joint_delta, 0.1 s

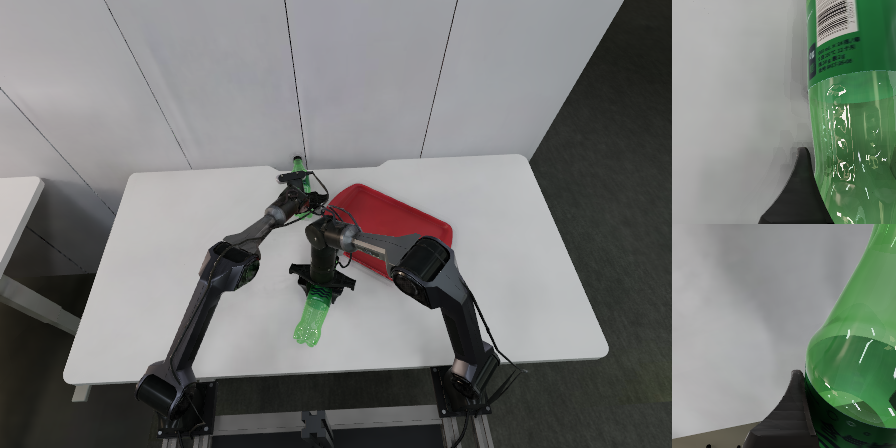R joints 45 120 -84 12 66 61, 230 -5 88, -26 9 -96, -35 -94 0, 60. L joints -30 155 -129 22 41 -50, 566 41 25, 54 -3 -84, 10 -99 10, 59. Camera -145 -34 987, 55 -2 -84, -7 -100 -2

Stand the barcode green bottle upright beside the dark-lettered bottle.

R500500500500500500460 L500500500500500500493
